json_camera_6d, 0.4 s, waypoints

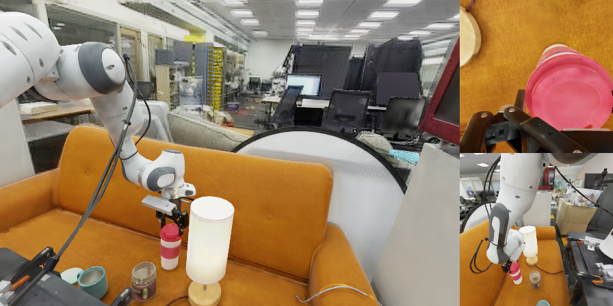R -236 321 931, -8 96 27, -88 -19 43, 88. Camera 800, 6 -94 -34
{"arm": {"position": [-0.236, 0.321, 0.931], "rotation": [-0.465, 0.200, -0.863, -0.882, -0.192, 0.430], "gripper": 0.088}}

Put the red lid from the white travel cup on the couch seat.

{"arm": {"position": [-0.238, 0.321, 0.935], "rotation": [-0.473, 0.210, -0.855, -0.876, -0.210, 0.433], "gripper": 0.088}}
